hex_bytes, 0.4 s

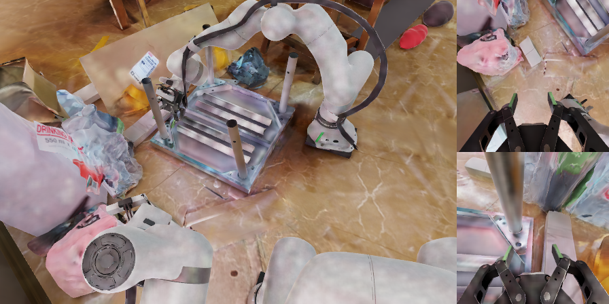R -305 972 788, -42 60 -68, -90 -17 41, 86. L -190 686 161, -12 96 27, 91 0 41, 68. Camera 1024, 0 84 54, 100 0 0

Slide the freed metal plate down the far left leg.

A4265B66776B70BA2100080080080080080080030E
